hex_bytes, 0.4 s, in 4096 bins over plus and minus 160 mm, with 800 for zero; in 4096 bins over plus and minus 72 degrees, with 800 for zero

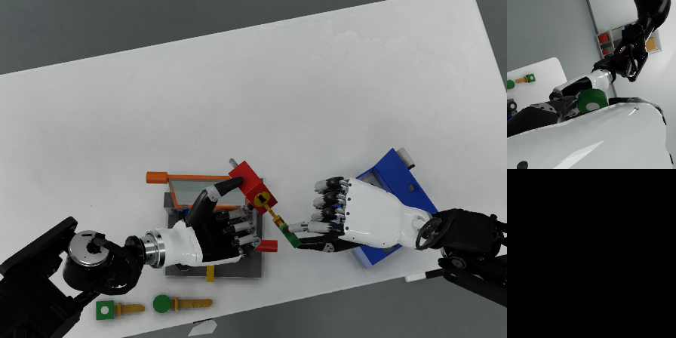R 52 849 128, -92 29 -25, -35 -90 24, 34, tips -19 114 202, -19 172 220, -32 110 174, -53 115 167, -72 125 156. L -8 911 208, 60 -24 76, 48 87 -11, 60, tips 29 102 189, 31 195 198, 39 126 148, 60 131 142, 81 134 135. Camera 1276, 0 97 25, 100 0 0

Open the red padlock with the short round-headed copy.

7947ED82F805800804FFB800800800800800800800800800800800800800800800800800800800800800D4D800800800800800800800800800800800800800800800
